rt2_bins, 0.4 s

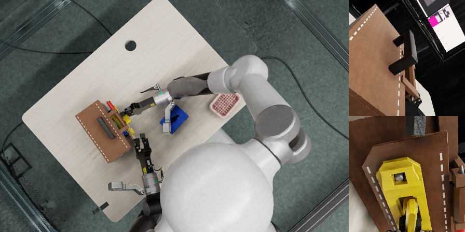R 383 67 73, 31 95 -4, 21 -3 98, 11. L 262 81 127, 87 -44 -23, -6 -55 83, 49. Camera 182 -22 1421, 5 -4 -100, -67 -74 0

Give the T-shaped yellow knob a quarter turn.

0 127 128 125 134 185 128 255 128 128 128 128 128 128 74
